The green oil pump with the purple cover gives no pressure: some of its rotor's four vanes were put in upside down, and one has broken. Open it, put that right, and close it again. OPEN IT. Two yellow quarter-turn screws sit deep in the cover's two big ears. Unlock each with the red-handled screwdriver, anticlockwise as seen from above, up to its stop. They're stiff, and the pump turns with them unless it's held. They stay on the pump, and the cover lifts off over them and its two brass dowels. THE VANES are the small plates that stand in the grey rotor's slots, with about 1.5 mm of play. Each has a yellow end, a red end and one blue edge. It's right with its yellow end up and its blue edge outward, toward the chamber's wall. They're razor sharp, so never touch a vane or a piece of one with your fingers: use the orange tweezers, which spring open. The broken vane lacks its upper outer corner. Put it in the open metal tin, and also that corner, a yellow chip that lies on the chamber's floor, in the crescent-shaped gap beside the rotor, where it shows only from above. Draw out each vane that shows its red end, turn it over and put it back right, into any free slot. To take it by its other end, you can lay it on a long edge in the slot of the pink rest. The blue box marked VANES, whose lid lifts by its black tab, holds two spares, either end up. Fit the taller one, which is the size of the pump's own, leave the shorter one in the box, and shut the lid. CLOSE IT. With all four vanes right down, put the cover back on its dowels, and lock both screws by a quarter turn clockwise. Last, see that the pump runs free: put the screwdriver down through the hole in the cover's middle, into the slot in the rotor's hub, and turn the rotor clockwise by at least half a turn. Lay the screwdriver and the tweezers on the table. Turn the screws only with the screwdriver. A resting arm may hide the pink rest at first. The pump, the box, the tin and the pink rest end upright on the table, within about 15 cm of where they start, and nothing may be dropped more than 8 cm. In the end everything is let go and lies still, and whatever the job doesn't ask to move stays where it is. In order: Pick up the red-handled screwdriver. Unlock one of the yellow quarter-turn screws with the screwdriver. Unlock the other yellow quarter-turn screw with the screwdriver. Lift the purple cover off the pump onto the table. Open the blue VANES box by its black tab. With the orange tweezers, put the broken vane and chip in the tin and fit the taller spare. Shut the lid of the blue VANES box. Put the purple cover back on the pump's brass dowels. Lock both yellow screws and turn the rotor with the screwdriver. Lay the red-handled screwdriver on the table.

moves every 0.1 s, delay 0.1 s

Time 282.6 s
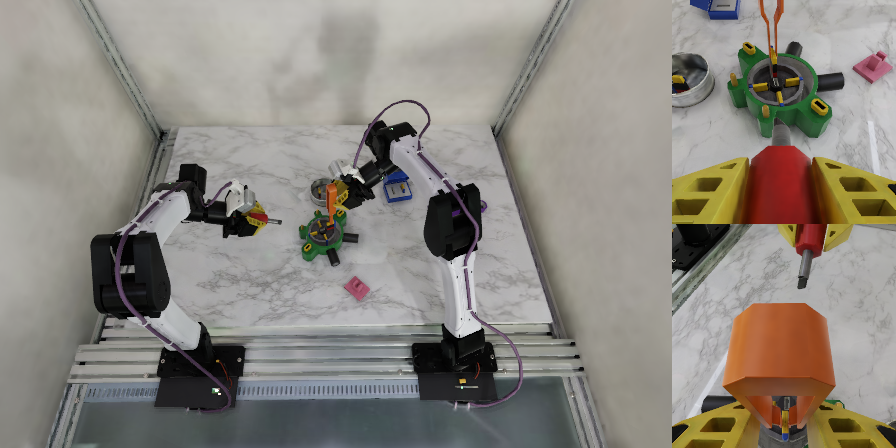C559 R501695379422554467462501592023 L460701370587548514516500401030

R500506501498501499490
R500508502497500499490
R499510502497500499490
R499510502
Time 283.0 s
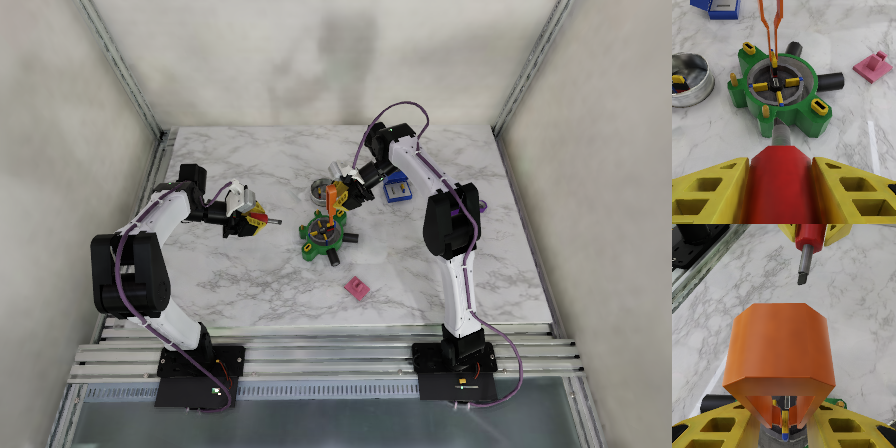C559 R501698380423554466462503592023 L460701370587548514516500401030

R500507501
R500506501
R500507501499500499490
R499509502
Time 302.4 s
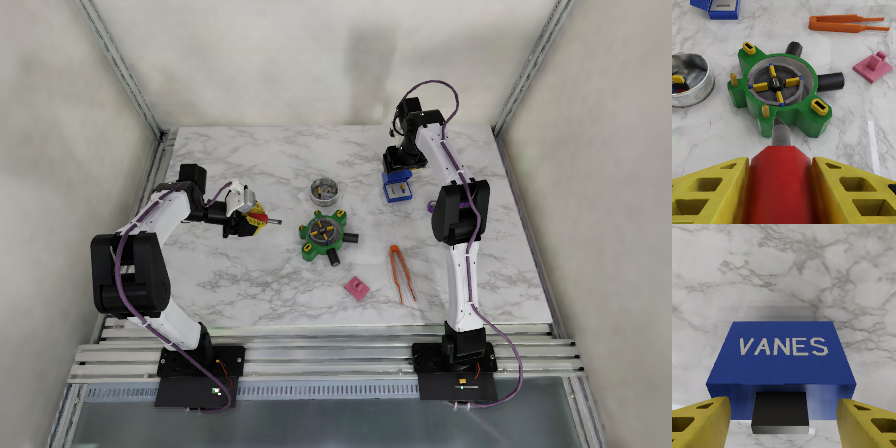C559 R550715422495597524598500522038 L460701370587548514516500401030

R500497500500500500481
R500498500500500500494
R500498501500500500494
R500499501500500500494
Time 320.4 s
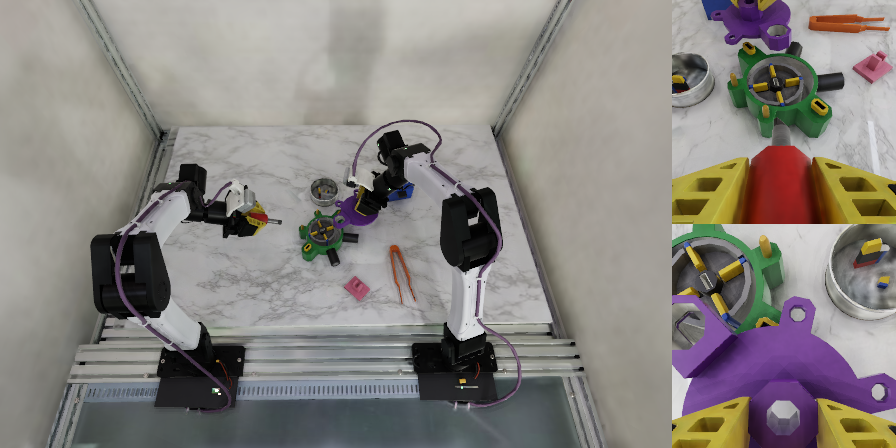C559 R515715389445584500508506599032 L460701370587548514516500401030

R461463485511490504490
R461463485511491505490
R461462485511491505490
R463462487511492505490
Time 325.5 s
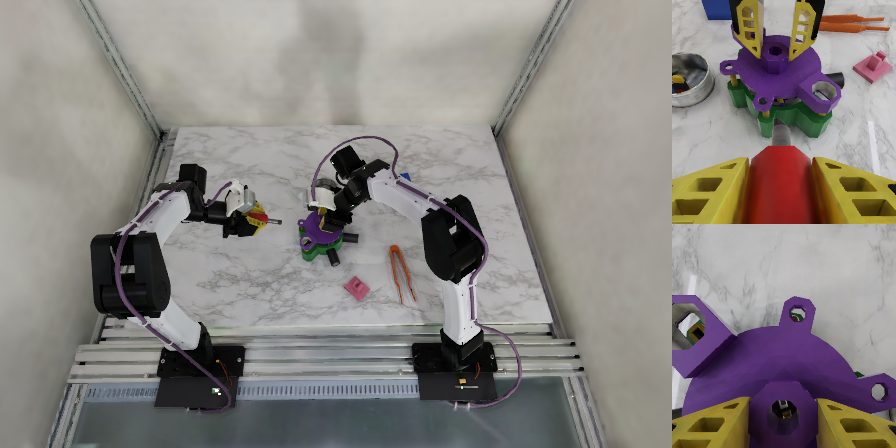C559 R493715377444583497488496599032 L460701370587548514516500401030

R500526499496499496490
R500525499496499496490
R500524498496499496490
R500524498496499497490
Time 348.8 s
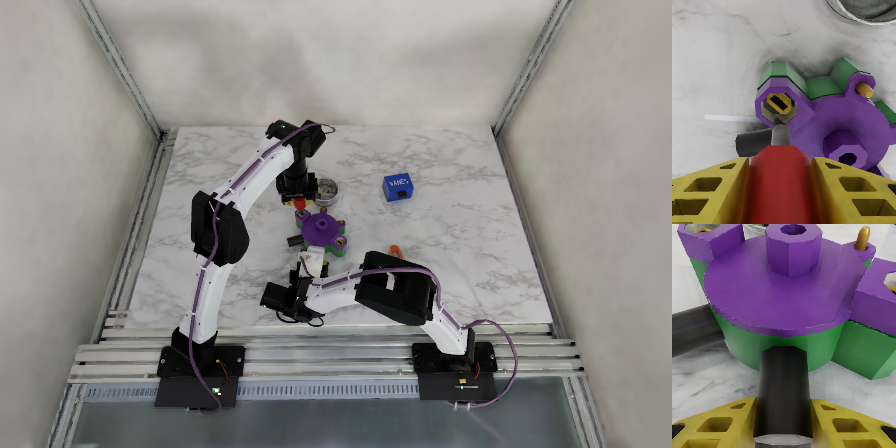C559 R489732357512544589599499488026 L480708387501600501600499509030

L499502503
L499502503
L499502503
L499502502
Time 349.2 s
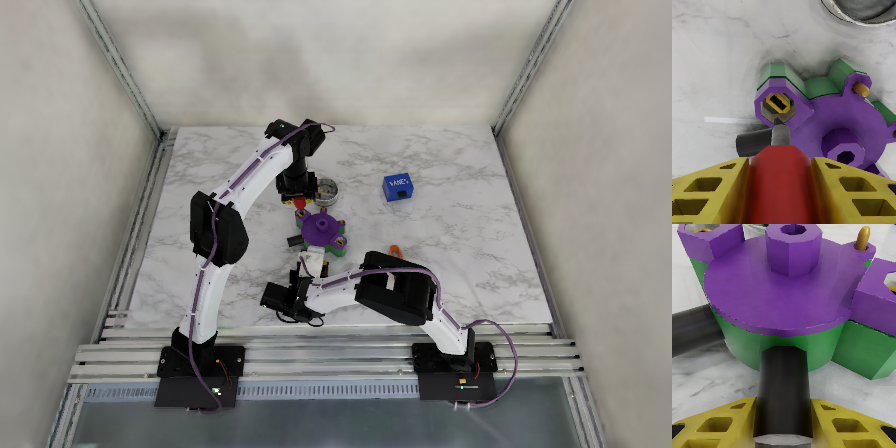C559 R489732357512544589599499488026 L480708388501600501600499508030

L499502502
L500502501
L500502501
L500502501
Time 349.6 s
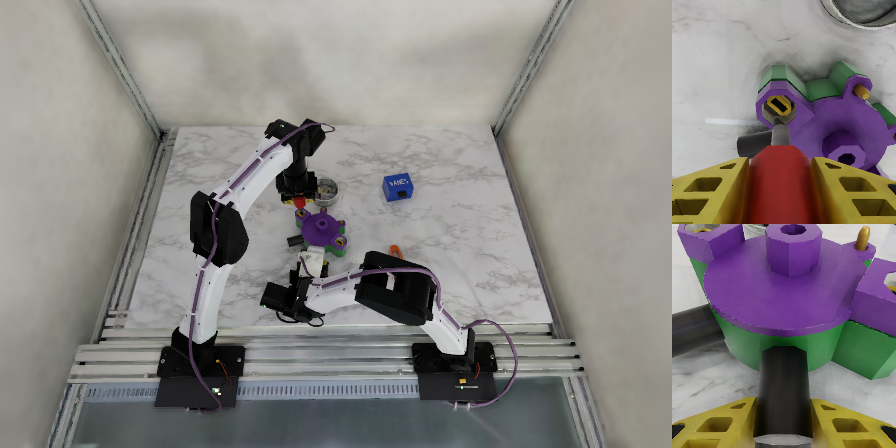C559 R489732357512544589599499488026 L480708388500600502600500508030

L500502500
L500502500
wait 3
L500501500
L499501500
hold
hold
L500505500499500501490
L500509500498500502490
L499512500497500502490
L499515500497500502490
L499516500496500503490
L500519500496500503490
L500520500495500503490
L500519500495500503490
L500514500496500502490
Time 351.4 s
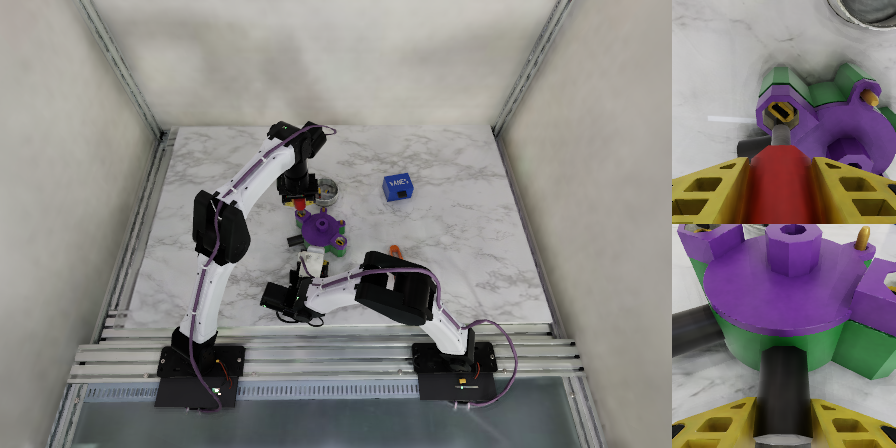C559 R489732357512544589599499488026 L480712388498600499600502508030

L500510500497500502490
L500509500
L500509500
L499509500
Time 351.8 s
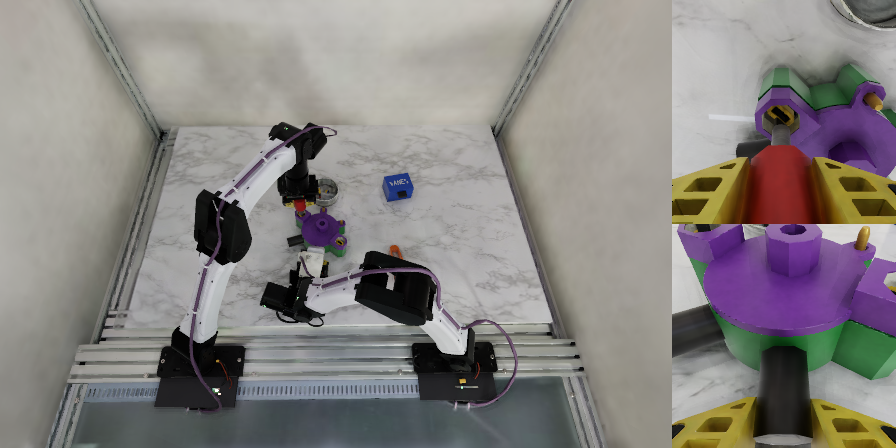C559 R489732357512544589599499488026 L480712388498600499600502508030

L499509499
L499509499
L499508499
L499508499
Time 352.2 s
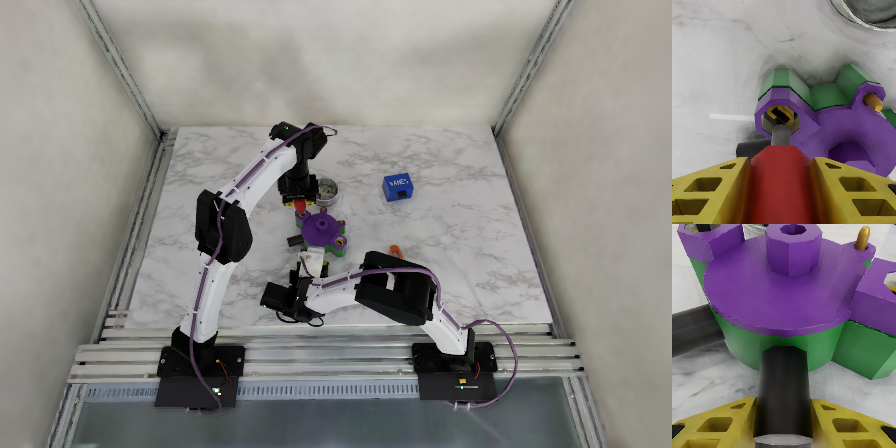C559 R489732357512544589599499488026 L480712388498600498600502508030

L499508499
L499502499500500500490
L499496499501499499490
L499491499502499498490
L499486499503498497490
L500486499503499497490
L500486498503499497490
L500486498503499497490
L500486498503499497490
L501486498503499497490
L501486498503499497490
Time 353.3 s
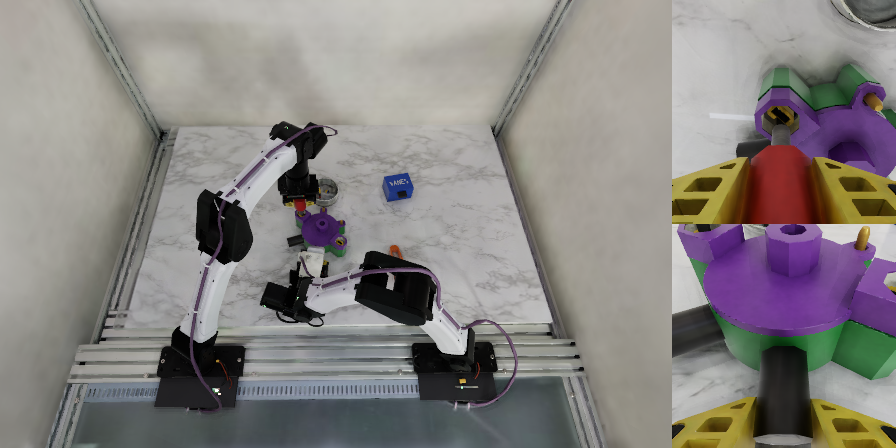C559 R489732357512544589599499488026 L480712388498600498600502508030

L501487498503499497490
L500487499503499497490
L501487500503499497490
L502490501502499497490
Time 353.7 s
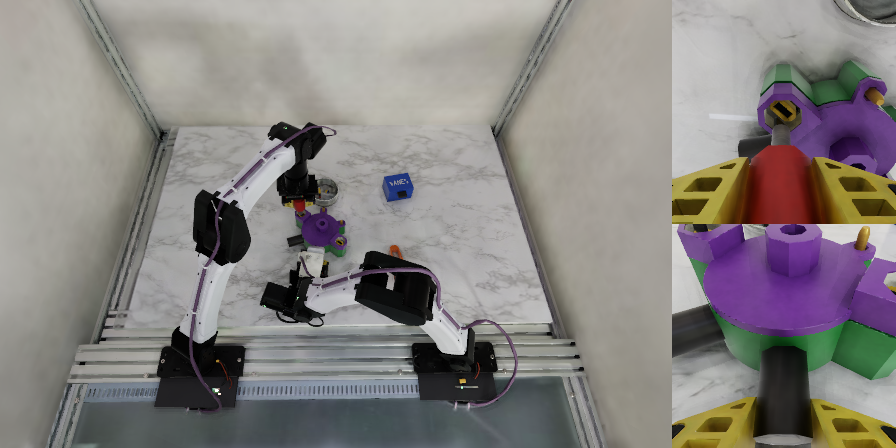C559 R489732357512544589599499488026 L480710388499600500600501508030

L502495501
hold
hold
hold
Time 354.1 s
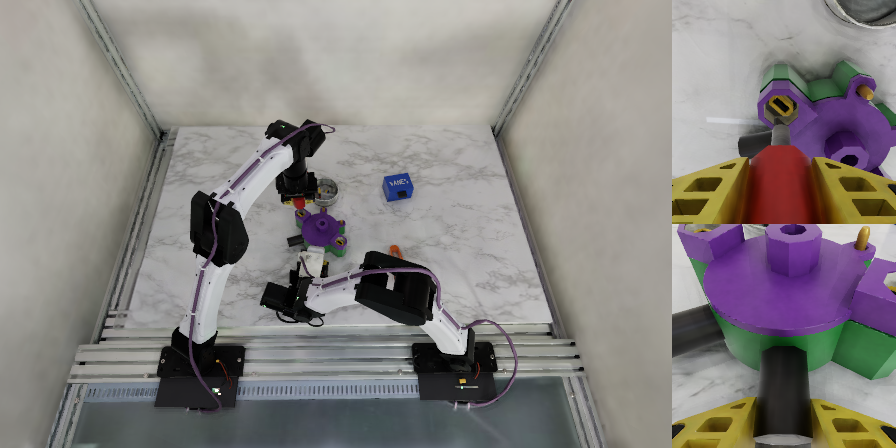C559 R489732357512544589599499488026 L480709388500600501600500509030

hold
hold
hold
L499503500
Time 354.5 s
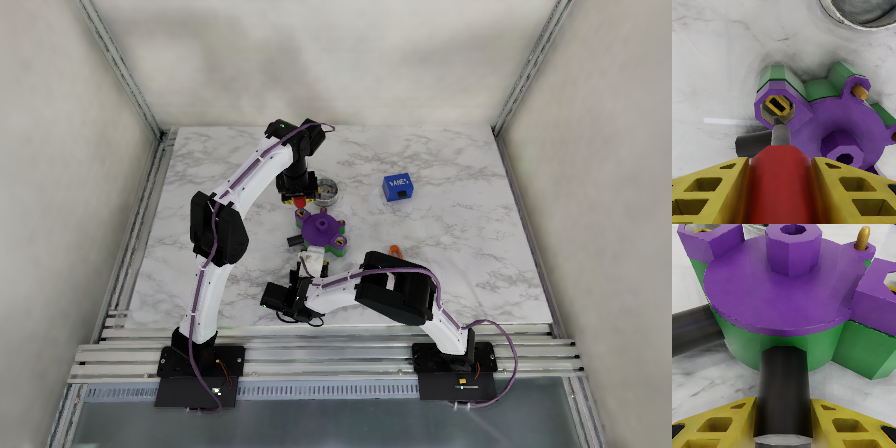C559 R489732357512544589599499488026 L480708388501600502600499509030

L499504500
L499504499
L499504499
L499504499
L499504499
L499504500
L499503500
L498502498
L497500496
L497500496
L497501496
L497500496
L497500496
L498500497
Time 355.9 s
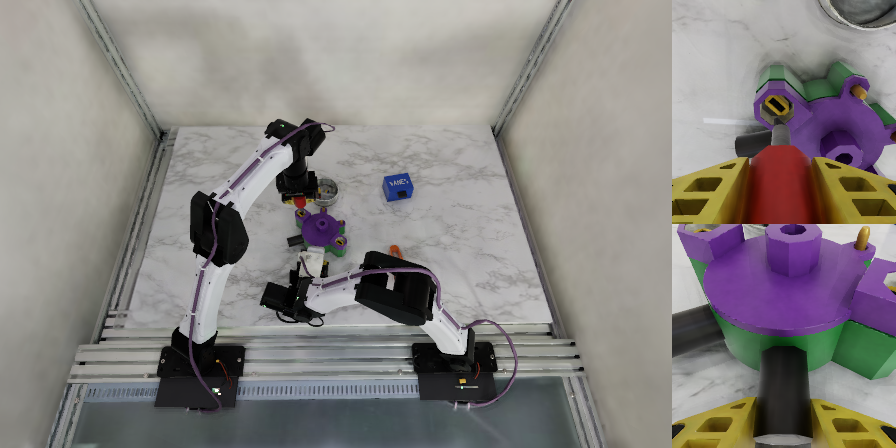C559 R489732357512544589599499488026 L480708388501600502600499509030

L498500497
L498499497
L498498498
L499497498
L499496499
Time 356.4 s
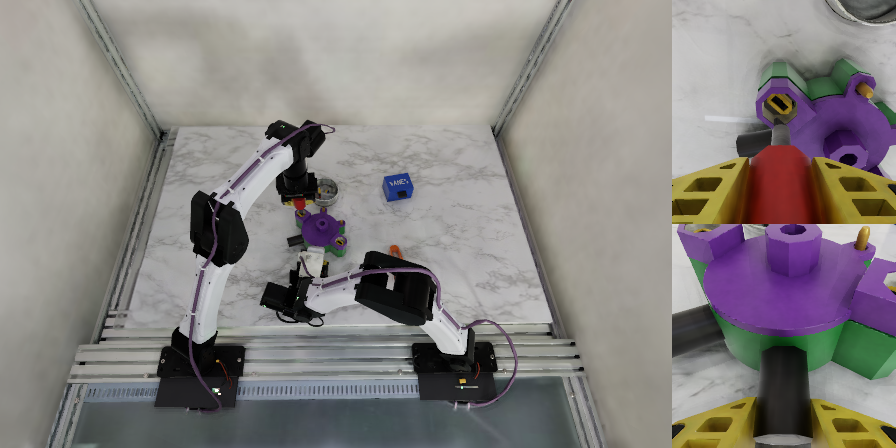C559 R489732357512544589599499488026 L480709387500600501600500509030

L499496499
L499496500
L500496500
L500496500
L500496500
L500496500
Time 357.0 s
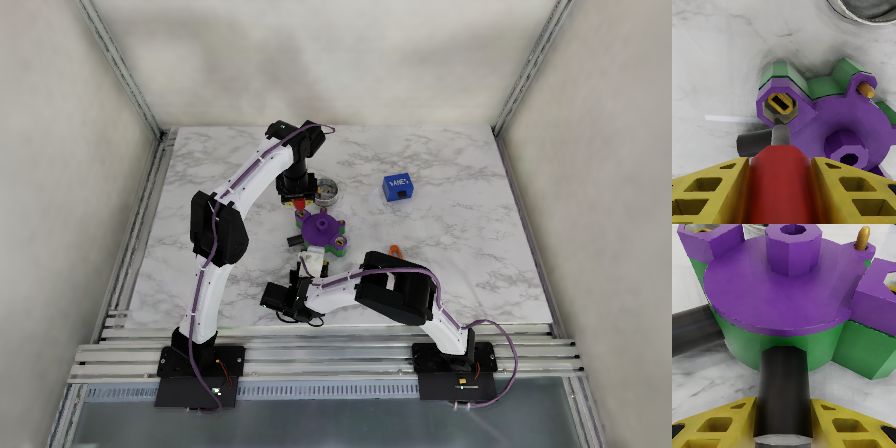C559 R489732357512544589599499488026 L480709387500600500600500509030

L500497500
hold
hold
hold
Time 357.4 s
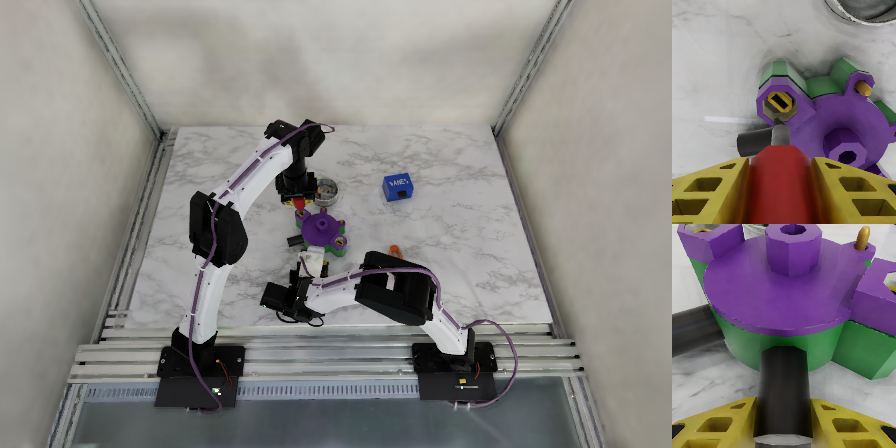C559 R489732357512544589599499488026 L480708387501600501600499509030

L499500498499500500490
L499500496498500500490
L499500496
L500500497
L500500498
hold
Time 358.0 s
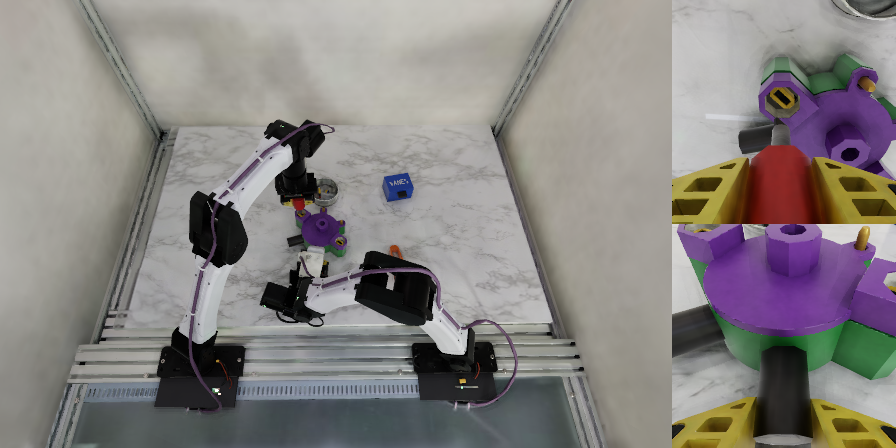C559 R489732357512544589599499488026 L480708386500600500600500509030

hold
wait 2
L500500498
hold
hold
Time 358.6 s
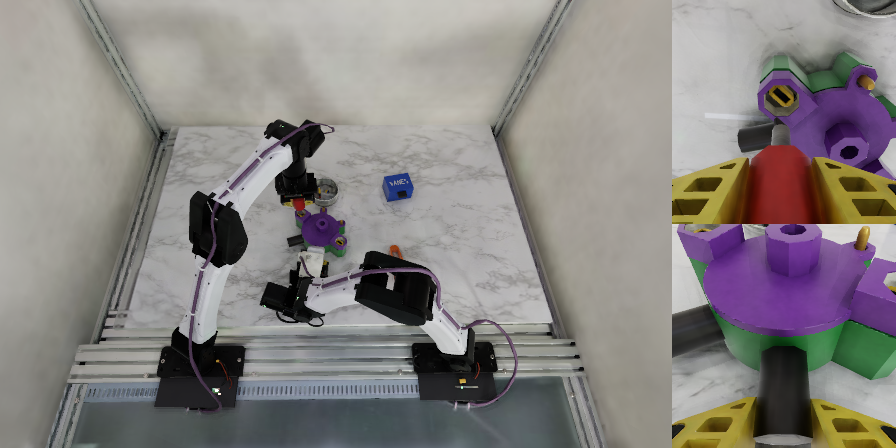C559 R489732357512544589599499488026 L480708386501600499600499509030

L500506500498500501490
L500511500497500502490
L500514500496500502490
L500517501496500502490
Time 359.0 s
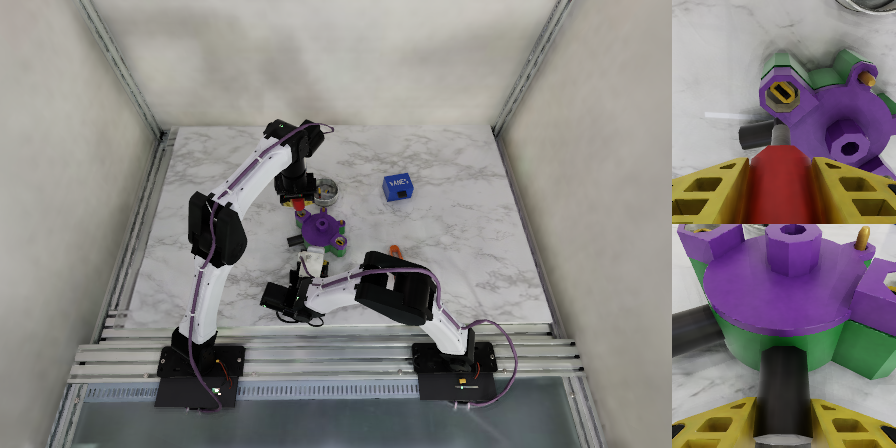C559 R489732357512544589599499488026 L479707386501600499600499509030

L501519501496500503490
L501522502495500503490
L501525502495500503490
L501528502494500504490
L501527502494500504490
L501526502494500504490
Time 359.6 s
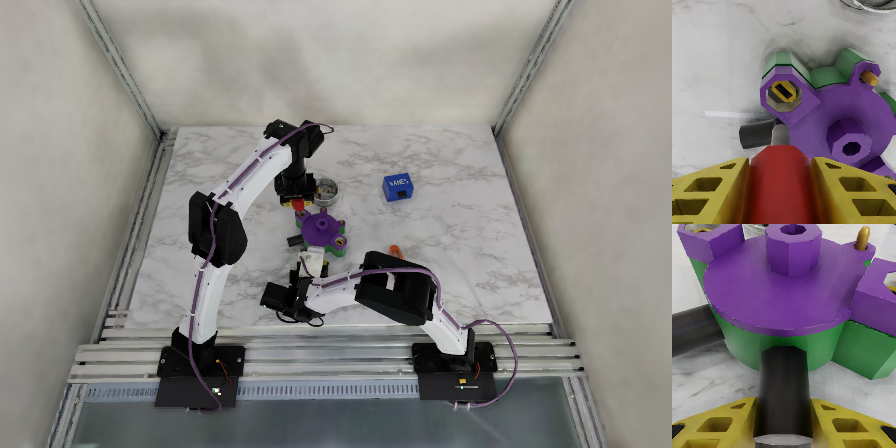C559 R489732357512544589599499488026 L479709386500600498600500509030

L501522502495500503490
L501519502496500502490
L502517503497500502490
L502517503497500502490
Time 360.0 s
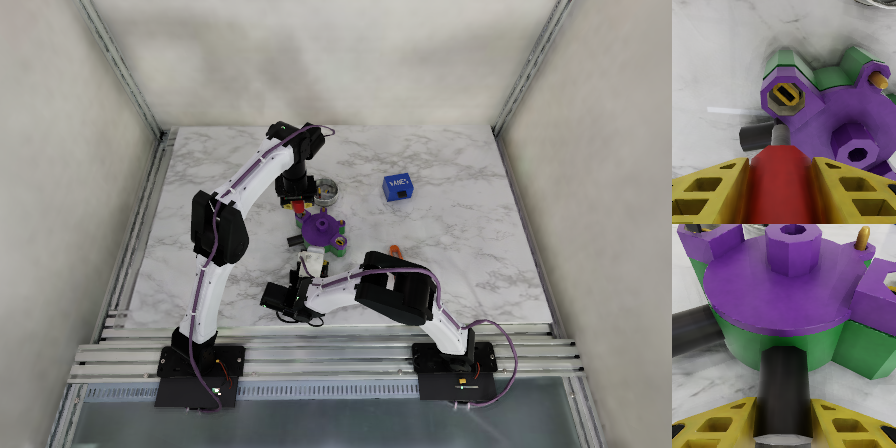C559 R489732357512544589599499488026 L479710385499600496600501509030

L502516503497500502490
L501515503
L501515502
L501509502501501500490
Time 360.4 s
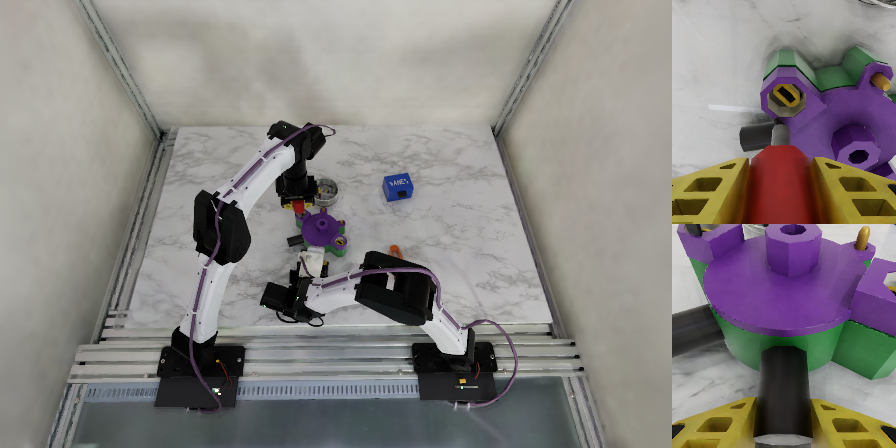C559 R489732357512544589599499488026 L479710385499600495600502509030

L501503502503501499490
L501498502505502499490
L501493502508502498490
L501493502507502498490
